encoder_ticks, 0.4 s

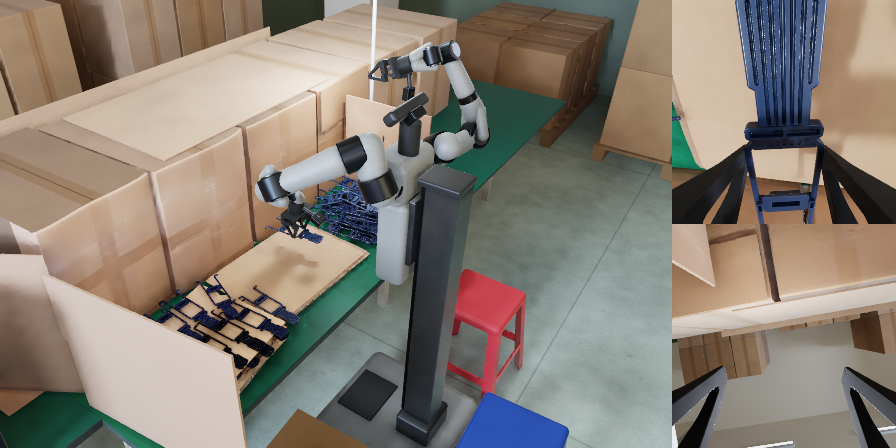R joints 36 83 121 -115 24 -70 -88, 285 -304 588, 88 6 -46, 2 98 18, 89. L joints -64 31 -83 -94 -40 -25 -57, 381 22 107, 4 -7 -100, -5 100 -7, 55. Camera -720 1282 1277, 49 -66 -56, -80 -60 0
2456,2992,3425,740,2326,1256,1042,89,1321,2406,1100,976,1596,1769,1403,55

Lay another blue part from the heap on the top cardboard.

2456,2992,3425,740,2326,1256,1042,89,1303,2544,1078,1020,1459,1624,1548,40
